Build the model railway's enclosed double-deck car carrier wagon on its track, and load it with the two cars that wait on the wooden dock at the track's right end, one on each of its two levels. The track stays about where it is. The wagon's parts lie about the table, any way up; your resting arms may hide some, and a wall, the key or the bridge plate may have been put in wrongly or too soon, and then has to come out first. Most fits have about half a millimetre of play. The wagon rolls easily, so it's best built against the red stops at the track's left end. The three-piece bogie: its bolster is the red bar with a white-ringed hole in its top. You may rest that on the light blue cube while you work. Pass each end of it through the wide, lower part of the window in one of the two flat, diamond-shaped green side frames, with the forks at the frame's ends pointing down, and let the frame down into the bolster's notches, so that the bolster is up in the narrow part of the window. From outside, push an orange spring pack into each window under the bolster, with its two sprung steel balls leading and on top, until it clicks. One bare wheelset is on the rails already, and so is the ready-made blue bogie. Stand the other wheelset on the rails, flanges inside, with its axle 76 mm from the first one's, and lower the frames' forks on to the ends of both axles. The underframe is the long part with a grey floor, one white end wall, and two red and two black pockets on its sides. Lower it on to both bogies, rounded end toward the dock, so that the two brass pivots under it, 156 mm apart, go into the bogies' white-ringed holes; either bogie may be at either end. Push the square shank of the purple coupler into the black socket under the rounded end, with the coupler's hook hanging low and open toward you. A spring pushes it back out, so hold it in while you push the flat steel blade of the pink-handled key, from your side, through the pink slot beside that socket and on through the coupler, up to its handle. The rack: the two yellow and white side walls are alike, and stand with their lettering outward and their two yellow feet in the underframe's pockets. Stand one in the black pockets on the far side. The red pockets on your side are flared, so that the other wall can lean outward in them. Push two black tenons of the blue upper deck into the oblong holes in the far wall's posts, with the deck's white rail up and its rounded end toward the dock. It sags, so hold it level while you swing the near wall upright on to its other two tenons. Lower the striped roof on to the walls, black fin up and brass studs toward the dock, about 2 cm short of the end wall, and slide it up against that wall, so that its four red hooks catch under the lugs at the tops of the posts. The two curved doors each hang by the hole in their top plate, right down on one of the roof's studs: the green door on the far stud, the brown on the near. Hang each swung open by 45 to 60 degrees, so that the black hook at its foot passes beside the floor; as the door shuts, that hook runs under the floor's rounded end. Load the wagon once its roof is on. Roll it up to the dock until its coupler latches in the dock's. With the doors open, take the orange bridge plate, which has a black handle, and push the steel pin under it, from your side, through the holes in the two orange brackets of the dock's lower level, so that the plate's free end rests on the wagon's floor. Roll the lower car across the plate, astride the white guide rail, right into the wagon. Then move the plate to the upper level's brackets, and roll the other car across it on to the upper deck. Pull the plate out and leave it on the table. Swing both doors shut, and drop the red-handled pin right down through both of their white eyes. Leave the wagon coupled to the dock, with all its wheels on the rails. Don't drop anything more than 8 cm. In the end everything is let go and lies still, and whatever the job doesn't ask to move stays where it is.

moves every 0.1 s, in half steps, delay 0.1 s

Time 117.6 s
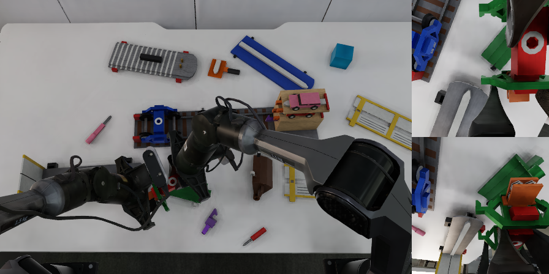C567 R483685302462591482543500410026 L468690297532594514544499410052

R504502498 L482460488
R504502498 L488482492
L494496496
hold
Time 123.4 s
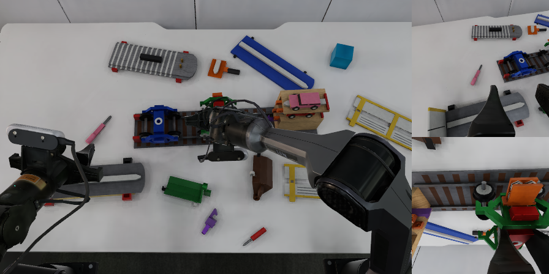C567 R508689345500586551400501498026 L436654313515564575598499482052

R497510503
R497508503
R496508502
R496508502
R496506502
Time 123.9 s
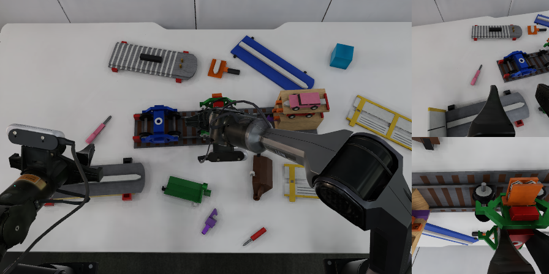C567 R508690345500586551400501497026 L436654313515564575598499482052

R498504501
hold
hold
hold
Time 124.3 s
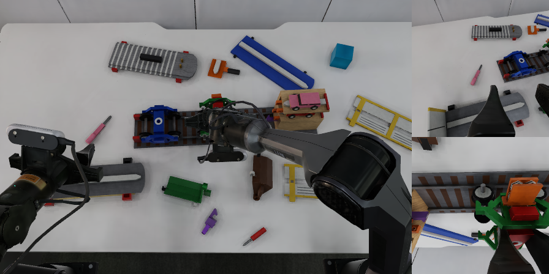C567 R508691345499586552400501497026 L436654313515564575598499482052

hold
R501506502
R500512504
R500510504
R501512502
R499512503
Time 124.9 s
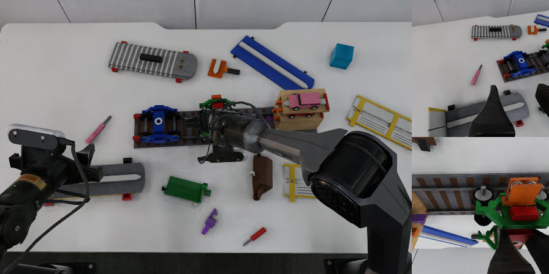C567 R508693345499586551400501497026 L436654313515564575598499482052

R499508503
R501512502
R503514501
R502512499
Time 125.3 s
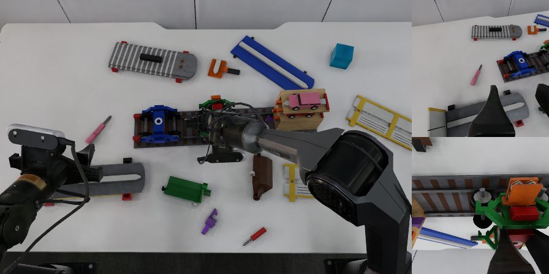C567 R507694345499586552400501497026 L436654313515564575598499482052

R502514499
R502516499
R502512499
R504514498
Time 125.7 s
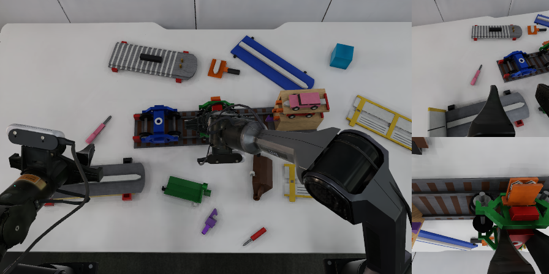C567 R507696346499586552400501497026 L436654313515564575598499482052

R504516498
R504512498
R502514499
R502516499
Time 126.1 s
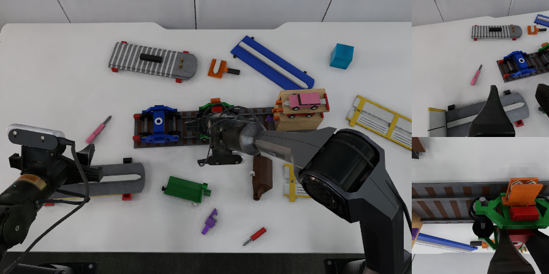C567 R507698346499586552400501497026 L436654313515564575598499482052

R502512499
R502508499
R504504498
R505504498
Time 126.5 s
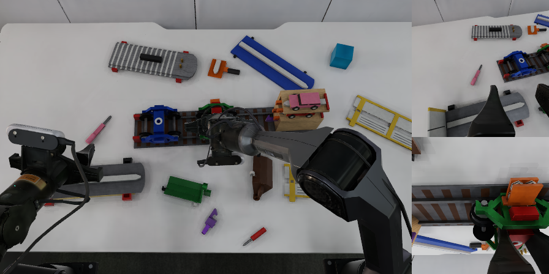C567 R507700346499585552400500497026 L436654313515564575598499482052

R505504498
R504504498
R504502498
R504502498
R504502498
R504502498
R500500500
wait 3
R498498496
R499494494
R500494496500500500515 L496508502495508509540
R500496496500500500515 L495516504490516517540
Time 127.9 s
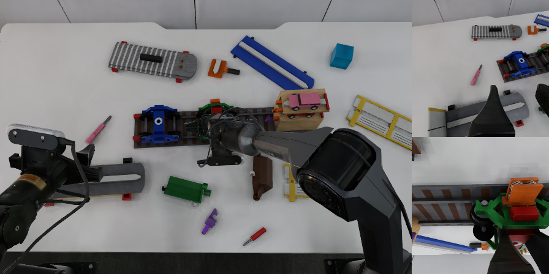C567 R507700346499585552400500497026 L436654313515564575598499481059

R501490493500500500513 L492530506483528531532
R500484489 L490540511478534538514
R499486492 L485552511473540543505
R499490494 L483558510470544546500
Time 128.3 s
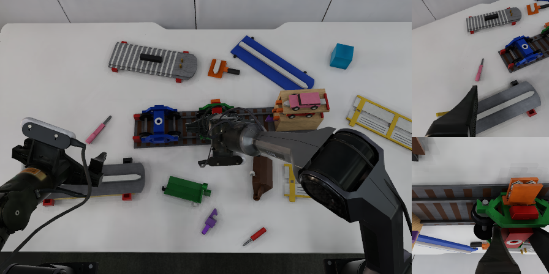C567 R507699345498585552400500497040 L435660314514573567593513466098

R499494494 L481564506466548546500
R499494494 L480566504465552544500
R499494494 L476568500464556542500
R499494494 L476570495462558539500
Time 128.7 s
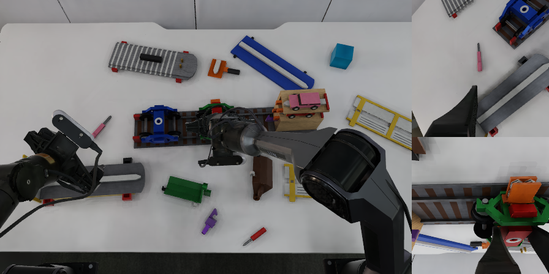C567 R507699345498585552400500497040 L432671315510587548575525438099

R501484487 L474570492463558534500
R503472481 L475570489461560530500
R509456476500508504500 L475570483460562524500
R515446476499514512500 L474568481459562520500
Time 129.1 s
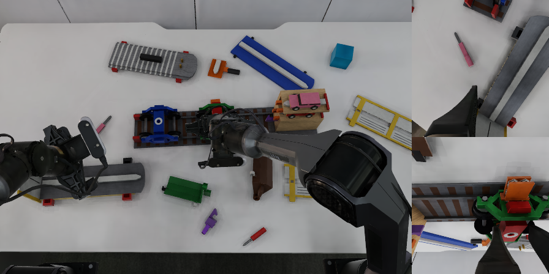C567 R508695343498585552400500497040 L429683313504597526545521413099

R530442478498530521500 L478564479463556514500
R543440483496542530500 L480558478465548511500
R556442488495558539500 L483546481475536507500
R565444493494566546500 L487538486480526504500
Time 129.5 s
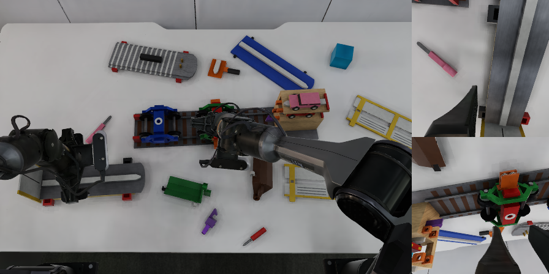C567 R512685339496585552401488512040 L426694310501600506515506401099

R567448494496570550500 L490526493488514503500
R566450495497570552500 L492520497494506501500
R561452490496570554500 L494510501
R557452490496570556500 L496506502
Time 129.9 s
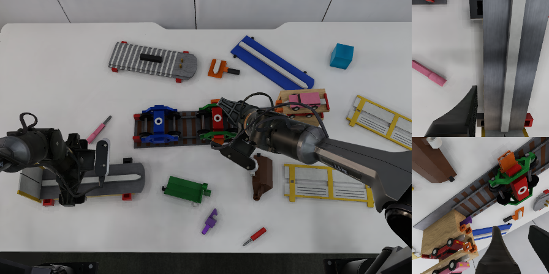C567 R523677338496586552416470545040 L425698308500600500507500400099

R555454487496570556500 L497504499
R554456485498568555500 L497504499
R553458481499568557500 L497504499
R553460481499568557500 L497504499
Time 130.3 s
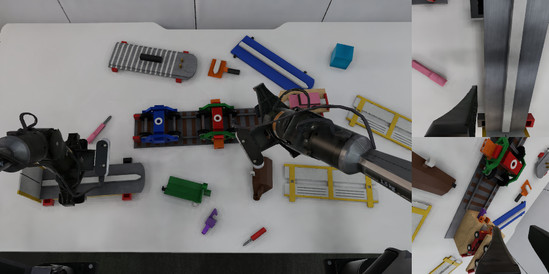C567 R535668335493585553456450574040 L425698309500600500506500400099

R552462479500568559500
R549464478500568559500
R547466477500568559500
R546468475501566561500
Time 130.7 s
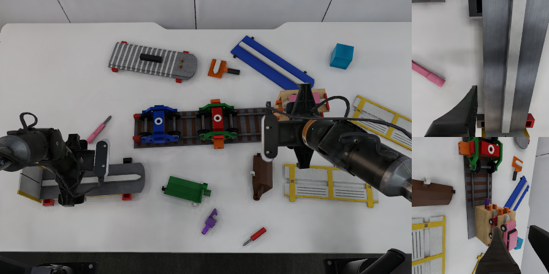C567 R545662330489582556503444583040 L425699308500600499506499400099

R545472473501566561500
R543474474503566562500
R541476473503564562500
R539476474503564562500
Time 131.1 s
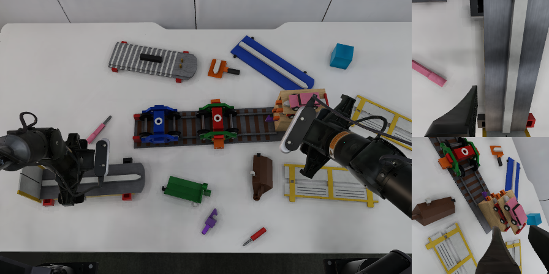C567 R554658324486578561550452573040 L425699309500600499506499400099

R538478472504562564500
R536480473505562566500
R533484475506560563500
R529486476507556560500
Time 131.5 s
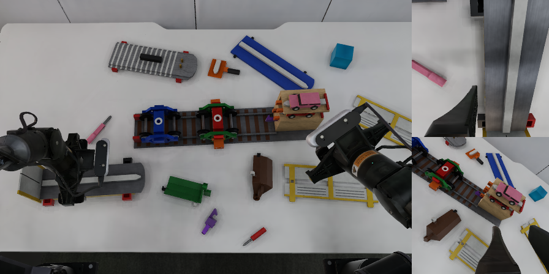C567 R562656317485573567584475548040 L425699309500600499506499400099

R524486481507548551500
R520488487506538543500
R509488496506524528500
R502488504505512515500
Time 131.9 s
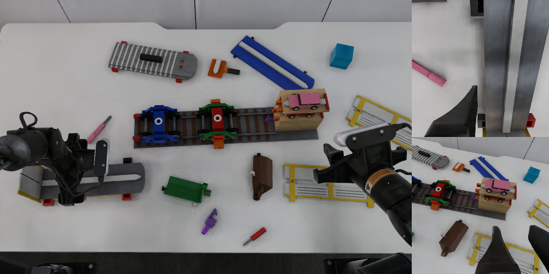C567 R566656313485568572597498523040 L425699309500600499506499400099

R497488508506506508500
R498490510
R497490508
R497490508
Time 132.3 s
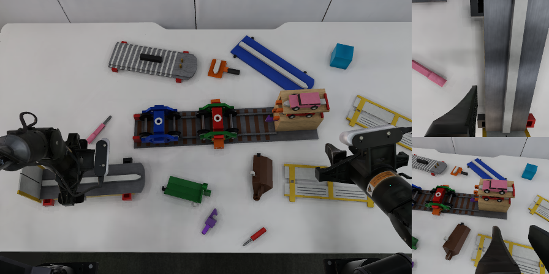C567 R567656313485567573598502518040 L425699309500600499506499400099

R496492506
R498494505
R499496503
hold
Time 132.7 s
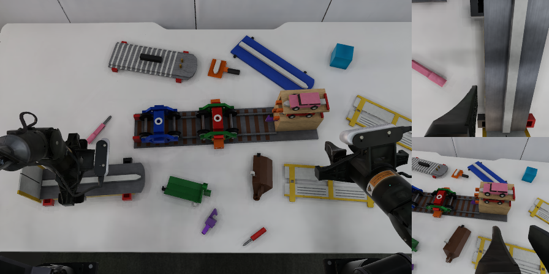C567 R566655313485566574598502518040 L425699309500600499506499400099

hold
hold
L500510500
L502518499
L502528499
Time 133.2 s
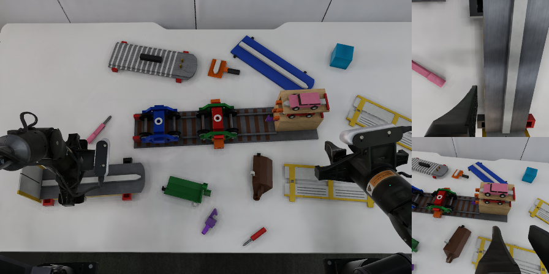C567 R566655313485566574598502518040 L425699309500600499506499400099

L502532499
L502526495
L502524490
L503522488
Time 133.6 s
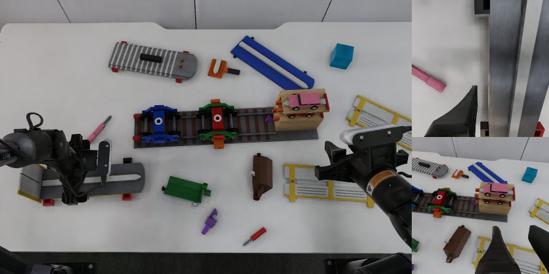C567 R566655313485566574598502518040 L425703310500600500506500400099

L503522488
L503520488
L501520488
L501520487
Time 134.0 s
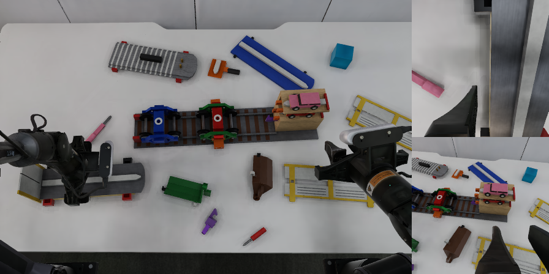C567 R566655313485566574598502518040 L425706310500600500506500400099

L501516487
L502510486
L502506486
L502506486
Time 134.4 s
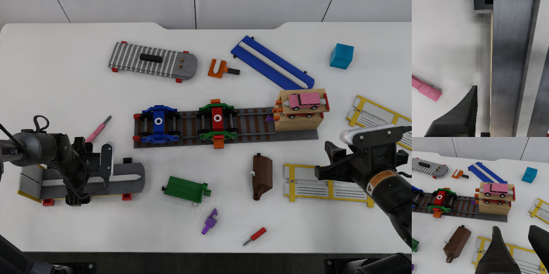C567 R566655313485566574598502518040 L425708311500600500506500400099

L502506486
L501504487
L501502488
L501502493498500501460
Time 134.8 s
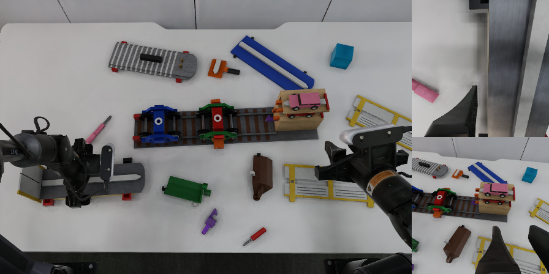C567 R566655313485566574598502518040 L425708310500600500506500400099

L501500497498500501460
L502500499501500502460
L500500500501500502460
L500500500500500500460
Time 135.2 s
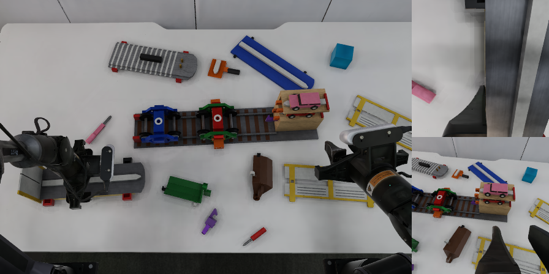C567 R566655313485566574598502518040 L425709309500600499507499400080

L500500500500500500460
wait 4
L503486501
L507472501
L526448515499504498490
L543428527498506496490
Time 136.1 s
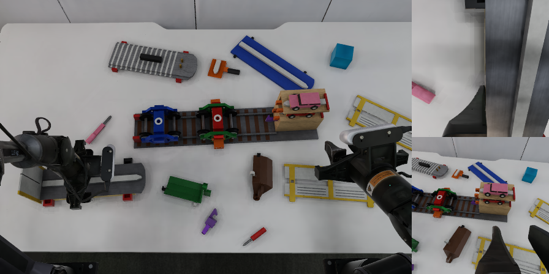C567 R566655313485566574598502518040 L426707308500600498507498400080

L574414555500506496490
L599406575500504496490
L619410587
L630416591
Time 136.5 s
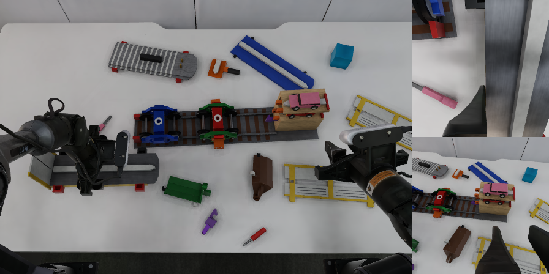C567 R566655313485566574598502518040 L435699313500600495502495400080

L637436592
L640448594
L634466591504494498490
L627476590506494499490
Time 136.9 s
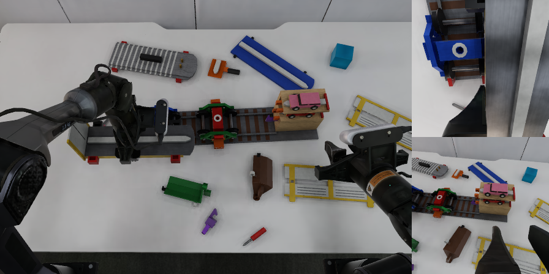C567 R566655313485566574598502518040 L460690330500600495501495400080

L611488582508494499490
L597494575508496499490
L571494561508496499490
L553492551508498499490
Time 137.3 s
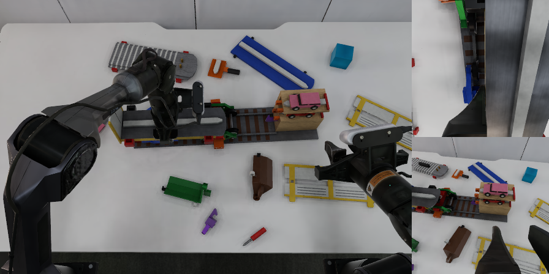C567 R566655313485566574598502518040 L478693342500600496504496400080

L531482535508498499490
L518474525508498499490
L510474517507500497490
L508474518507500497490
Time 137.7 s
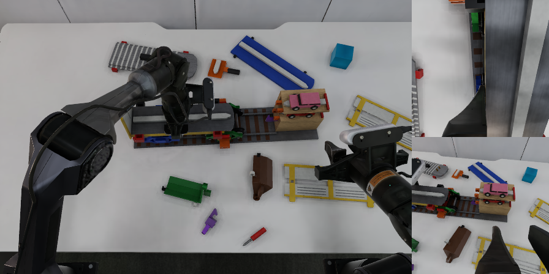C567 R566655313485566574598502518040 L482695345499600496505497400080

L507474516507500497490
L507474516507500497490
L506476515505500498490
L505478511
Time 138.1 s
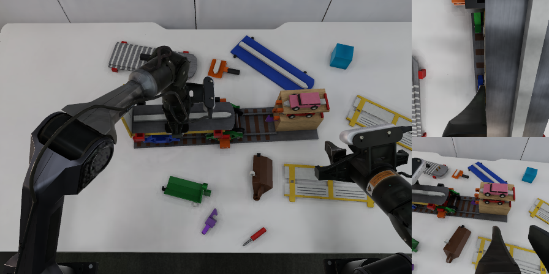C567 R566655313485566574598502518040 L482694346499600498505498400080

L502484505
L500490500
L500492500
L501492502
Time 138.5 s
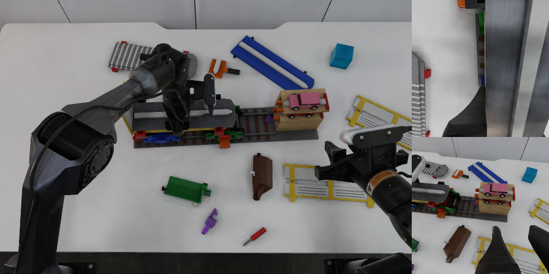C567 R566655313485566574598502518040 L483693347499600499505499400080

L501494502
L501494502
hold
hold
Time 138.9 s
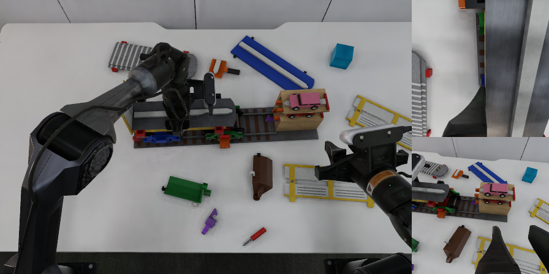C567 R566655313485566574598502518040 L483692347499600499505499400080

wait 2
L504506500
L506512499
L506512499
L505512498
L504512498
L504512498
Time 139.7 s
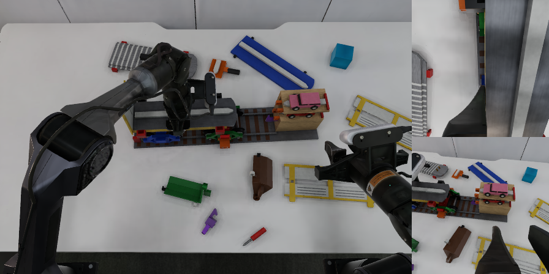C567 R566655313485566574598502518040 L483692347499600499505499400080

L502512499
L502512499
L501512497
L501510497
L500508500
L500506500
hold
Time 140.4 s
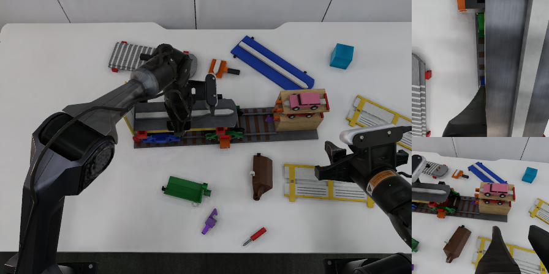C567 R566655313485566574598502518040 L483693347499600499505499400080

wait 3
L500504500
L500508500
L498510501
L498514501
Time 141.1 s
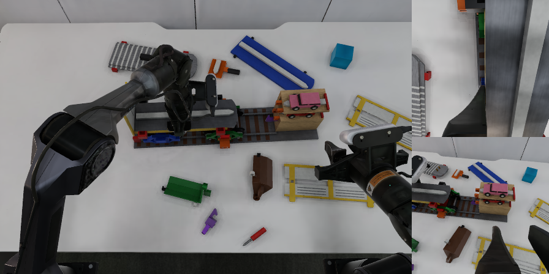C567 R566655313485566574598502518040 L484694347499600499505499400080

L497510499
L497508499
L497506497
L497504497
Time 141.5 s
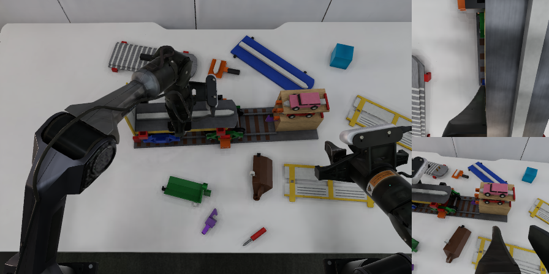C567 R566655313485566574598502518040 L484695348500600499505499400080

L497504497
L497504497
L497508497
L497514499
L498510501
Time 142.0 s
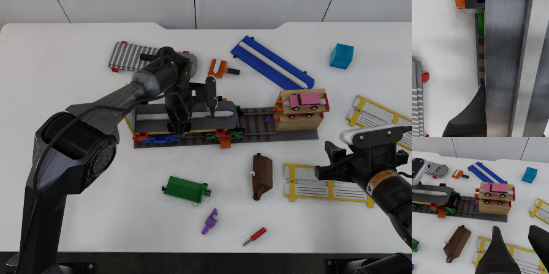C567 R566655313485566574598502518040 L484696347499600499505499400080

L498514501
L500520500
L497518499
L497518497
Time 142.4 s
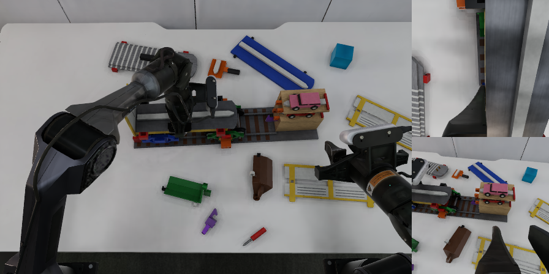C567 R566655313485566574598502518040 L484696348500600500505500400080

L497518497
L497518497
L497518497
L497518497
L497516497
L497514497
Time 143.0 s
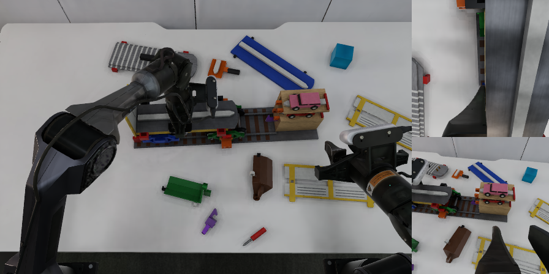C567 R566655313485566574598502518040 L484696348501600500505500400080

L495514498
L495512498
L500500500500500500490
hold
